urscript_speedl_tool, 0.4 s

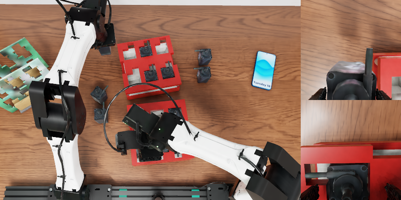R -21 806 120, -28 96 -3, -12 0 99, 62. L -163 758 473, -3 94 34, 99 -2 13, 41. Camera 903, 0 95 32, 100 0 0

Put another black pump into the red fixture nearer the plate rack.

speedl(in_tool([0.023, 0.008, -0.051, -0.02, 0.04, -0.01]), a=5) # right
rq_move(87) # right
speedl(in_tool([-0.033, 0.111, -0.023, 0.03, -0.02, -0.07]), a=5) # left
rq_move(255) # left
